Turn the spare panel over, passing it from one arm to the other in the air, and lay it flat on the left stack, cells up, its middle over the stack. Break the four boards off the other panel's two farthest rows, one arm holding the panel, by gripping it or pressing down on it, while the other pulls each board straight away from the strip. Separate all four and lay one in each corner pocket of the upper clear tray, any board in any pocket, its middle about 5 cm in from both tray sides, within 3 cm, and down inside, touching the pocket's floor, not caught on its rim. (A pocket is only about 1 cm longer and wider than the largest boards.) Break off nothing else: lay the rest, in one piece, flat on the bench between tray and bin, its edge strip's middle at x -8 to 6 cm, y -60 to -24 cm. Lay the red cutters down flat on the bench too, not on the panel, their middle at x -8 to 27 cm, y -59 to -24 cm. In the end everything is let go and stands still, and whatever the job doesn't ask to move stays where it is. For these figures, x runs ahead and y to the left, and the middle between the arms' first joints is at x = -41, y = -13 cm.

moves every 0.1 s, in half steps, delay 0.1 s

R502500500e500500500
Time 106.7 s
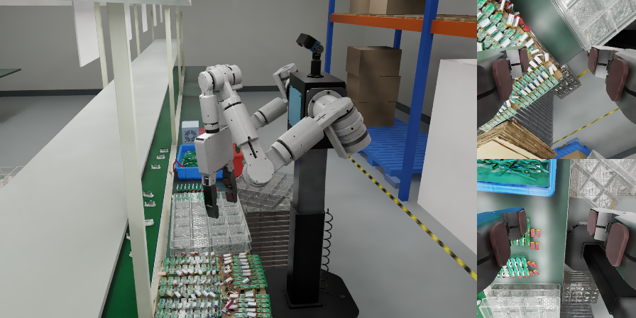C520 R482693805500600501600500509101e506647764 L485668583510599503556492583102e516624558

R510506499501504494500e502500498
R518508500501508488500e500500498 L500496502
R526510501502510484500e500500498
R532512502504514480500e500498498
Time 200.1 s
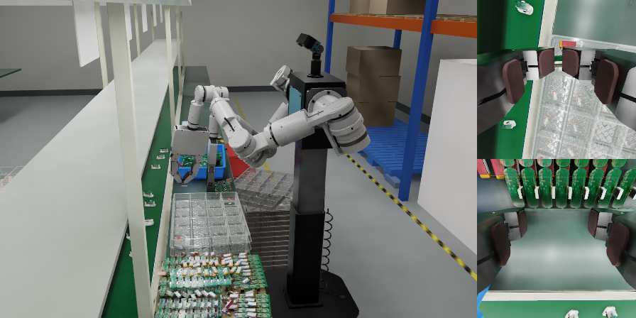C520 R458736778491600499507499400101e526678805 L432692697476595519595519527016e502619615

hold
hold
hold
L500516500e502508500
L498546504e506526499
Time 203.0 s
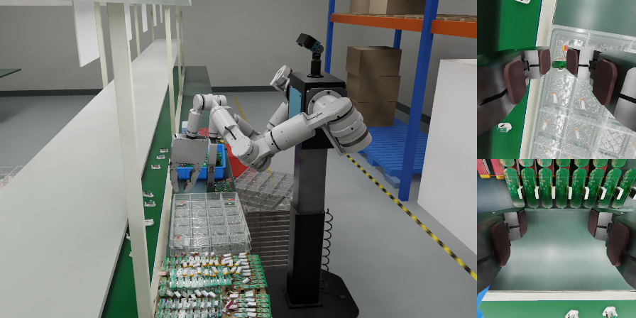C520 R458736778491600499507499400101e526678805 L431699696476596518594518528034e505626618

L498484502
hold
hold
hold
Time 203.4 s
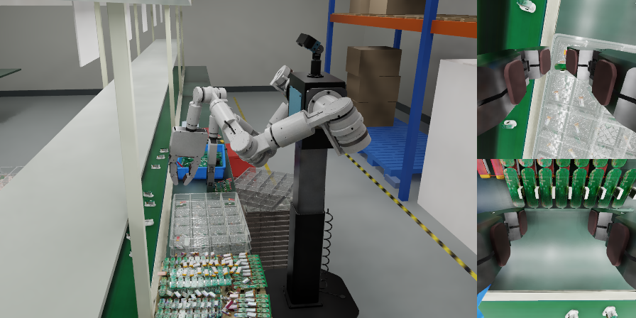C520 R458736778491600499507499400101e526678805 L431694697476595518594519528034e504622619

hold
L519504524506504497500e502508496
L571514586519514490500e505524490
L631516643532522479500e509536487
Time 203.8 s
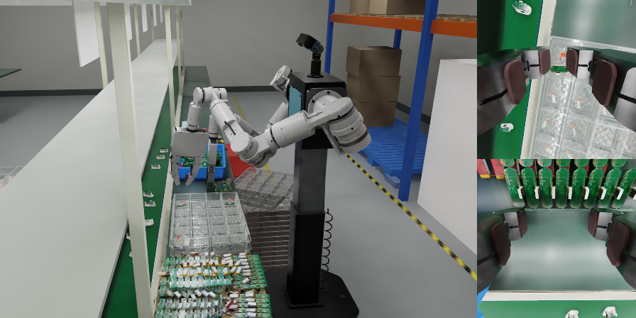C520 R458736778491600499507499400101e526678805 L435695702479595523595515526034e504624618

L670508658539526474500e512542485
L666492635537524476500e512542483
L614488583522516482500e509526491
L543496529507506493500e504508500
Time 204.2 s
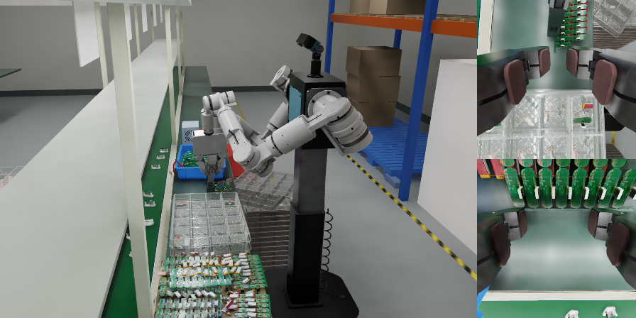C520 R458736778491600499507499400101e526678805 L468695733501587549599494509034e506631616

L508500505
hold
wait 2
L496518514504500498500e506514503
L489568549512500497500e521544512
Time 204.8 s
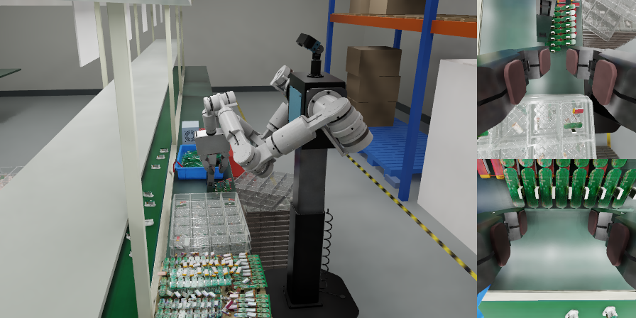C520 R458736778491600499507499400101e526678805 L471695735504586551599491508034e507634616

L485626577519498494500e538572522
L493662578519496494500e549584530
L503658561514496498500e551574528
L510610535508498497500e536548520
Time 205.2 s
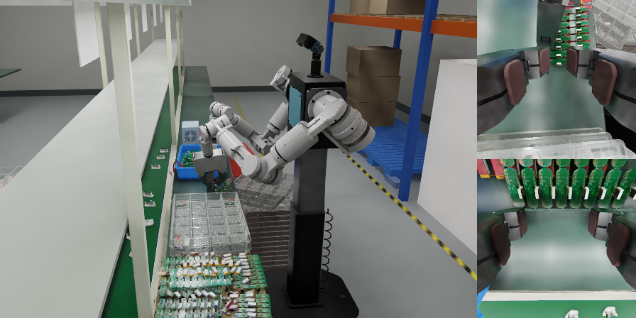C520 R458736778491600499507499400101e526678805 L467721750504578562599489508034e514646620

L509544513e515518510
L504506504
hold
hold
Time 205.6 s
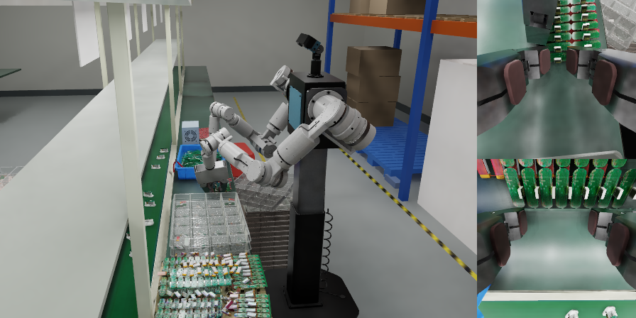C520 R458736778491600499507499400101e526678805 L469732753505577564599487508034e518651623

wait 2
L498504504
L497508508
L497506506
L499506506
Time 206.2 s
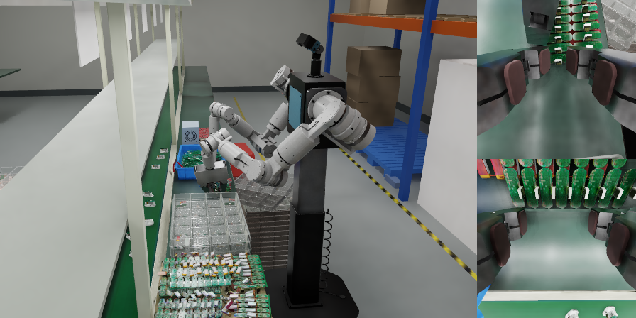C520 R458736778491600499507499400101e526678805 L469733754505577564599487508034e518651624

L499508506
L499506506
L502504504500500500495
L502504504500500500495e509508509
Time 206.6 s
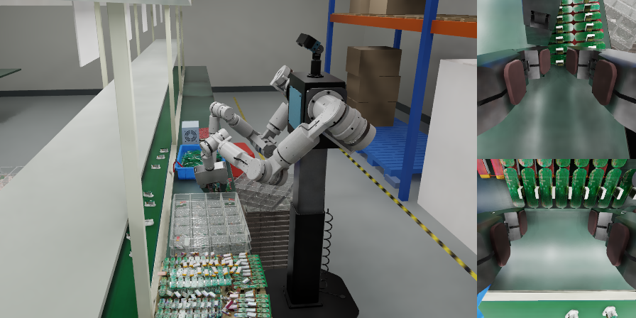C520 R458736778491600499507499400101e526678805 L468734755505577564599487508032e519650625

L502504504500500500492e507508509
L502502504500500500492
L500502502500500500495
L500502502
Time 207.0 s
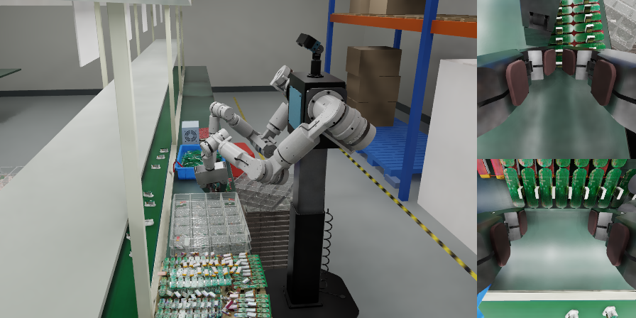C520 R458736778491600499507499400101e526678805 L469735756505577564599487508018e519651626

hold
hold
hold
hold
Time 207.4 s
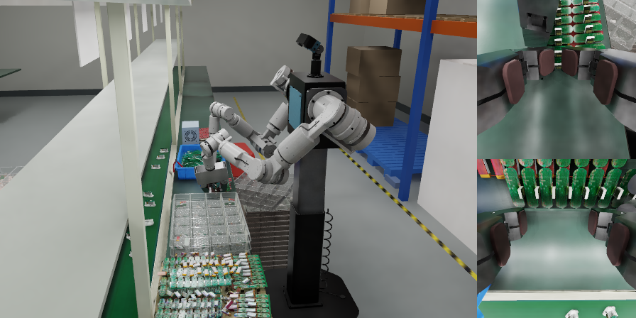C520 R458736778491600499507499400101e526678805 L469735757505577564599487508016e520651627

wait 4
L502500500
L504500500
L506502501
L506500501
hold
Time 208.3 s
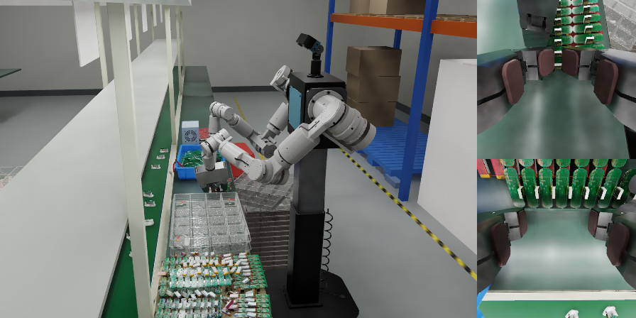C520 R458736778491600499507499400101e526678805 L469734757504577564599488508015e520651627

L504500500
L504500500
L504500500
L506500501
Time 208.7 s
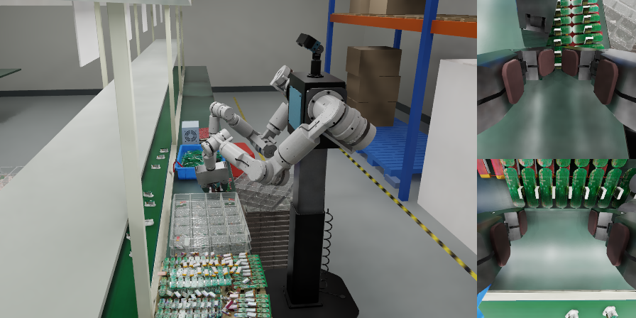C520 R458736778491600499507499400101e526678805 L469734757504577564599488508015e520652626

L506500501
L506500501
L504500502
hold
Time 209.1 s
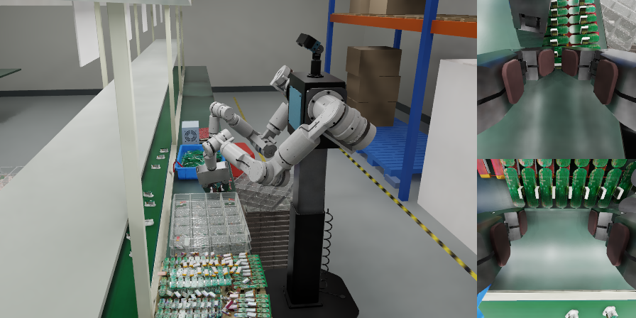C520 R458736778491600499507499400101e526678805 L471734757504577564599488508015e520653626

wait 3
L504498480494500499500e497500492
L508494445486500498500e488494479
L505492438484500500500e487492476
L500496468492500501500e493494489
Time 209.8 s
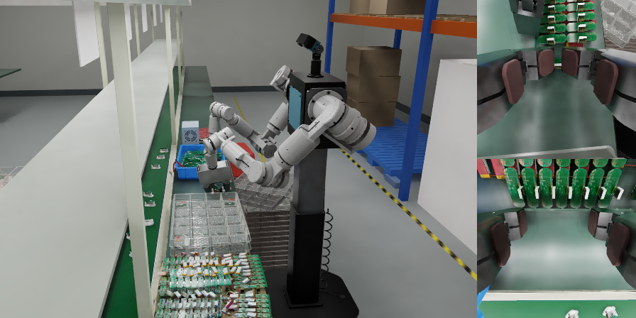C520 R458736778491600499507499400101e526678805 L472734750505581559599487509015e520652624

L498498496
hold
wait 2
L491448489e481476490
L483336458494502501500e443420468
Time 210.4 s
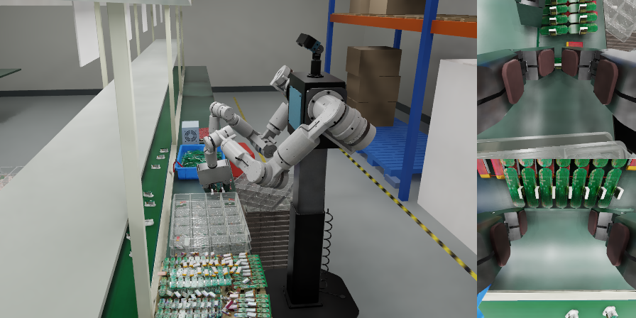C520 R458736778491600499507499400101e526678805 L472732747505582557599487509015e517649621

L488266428487504507500e422374455
L493312433489504511500e442392459
L495414475497502508500e478450481
L495486493
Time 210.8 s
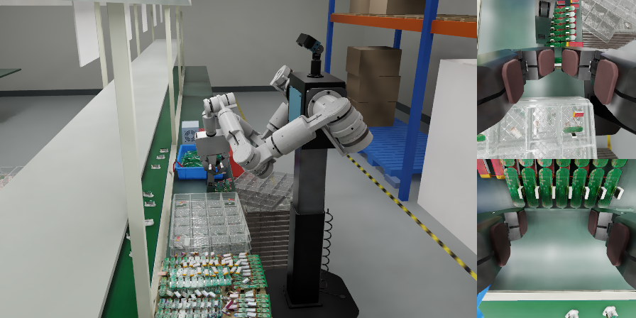C520 R458736778491600499507499400101e526678805 L471695736503586551599491508015e506632615

hold
hold
hold
L502500496e500498502
L504502486496496498500e498496498
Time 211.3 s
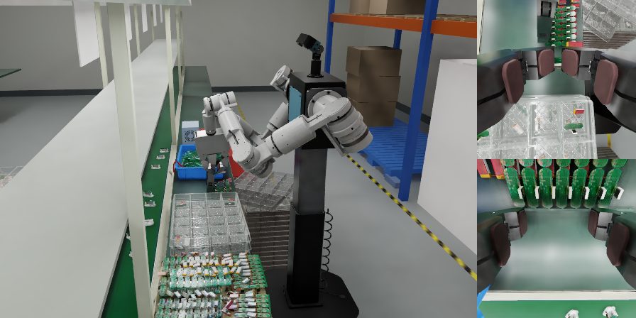C520 R458736778491600499507499400101e526678805 L471694735503586551599492508015e506631614

L507506475493490493500e497494494
L510506461491486489500e497496488
L512508449489482487500e496496481
L513508437488478485500e496496477
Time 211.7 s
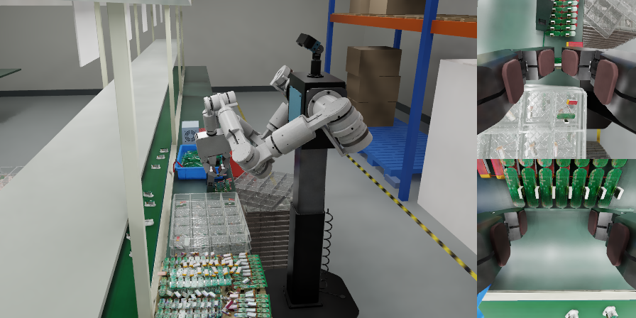C520 R458736778491600499507499400101e526678805 L473696728505588546597485517015e505630612

L516508425486474482500e497496473
L517508417482470482500e495492471
L520506408480466482500e495490469
L521504402478464481500e496492465
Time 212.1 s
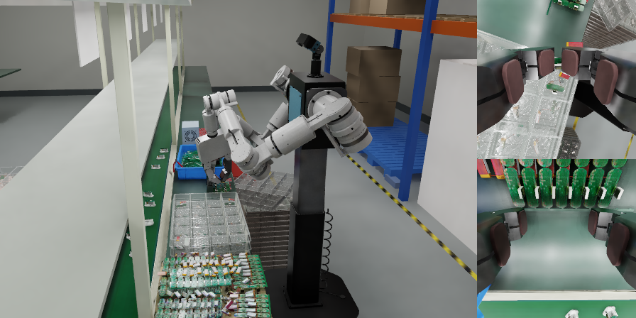C520 R458736778491600499507499400101e526678805 L477698711509593536588476541015e505629606

L522504394476464483500e496490465
L522500390475462485500e498490460
L523496384475460485500e499490458
L523494380473458487500e498488460
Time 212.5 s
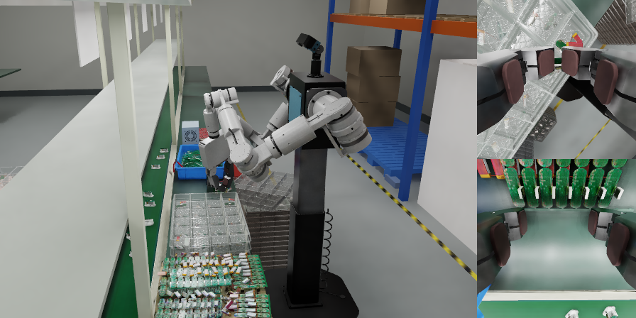C520 R458736778491600499507499400101e526678805 L483698688513597522568475569015e504627599

L521490382473458491500e500488462
L521488380473460493500e500488462
L521484382472460495500e500486462
L519482385472460497500e502484464
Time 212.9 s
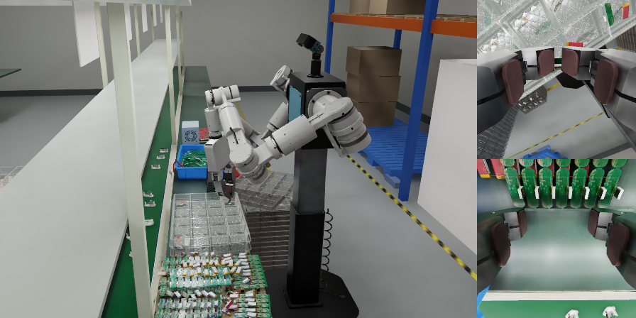C520 R458736778491600499507499400101e526678805 L488696661516599505540489591015e504624590

L516480389474462497500e502486466
L516478395476466499500e504488468
L514478405475468503500e503488472
L514478413477470504500e503488474
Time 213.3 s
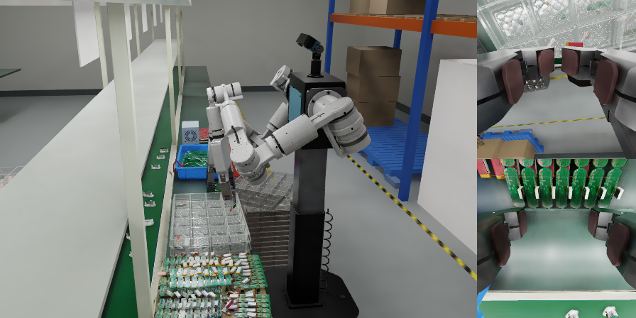C520 R458736778491600499507499400101e526678805 L492692638517598491512507599015e504621583

L510480425481474504500e503490476
L507482436485478504500e504492478
L506484448488484503500e502492484
L504488462490490501500e501494490
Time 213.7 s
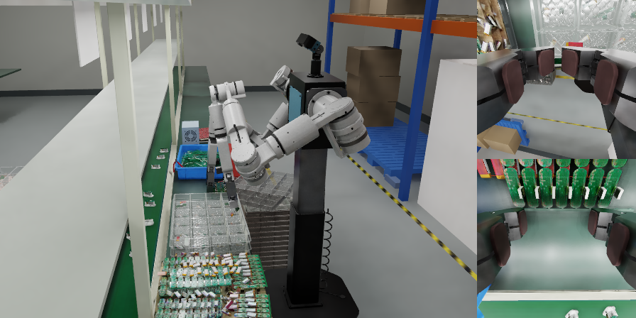C520 R458736778491600499507499400101e526678805 L495688622518596480493521598015e505620578

L502494480496494502500e501498494
L501498494e500500496
hold
hold
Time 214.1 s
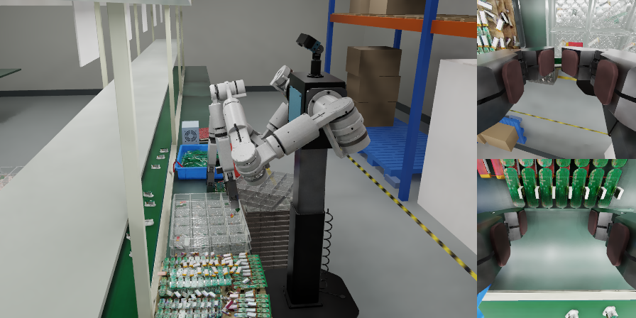C520 R458736778491600499507499400101e526678805 L495686618518596478489524596015e505619577

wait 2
L500518500e502512500
L500550500e510538499
L500554500e512542499
L504526498e506520501
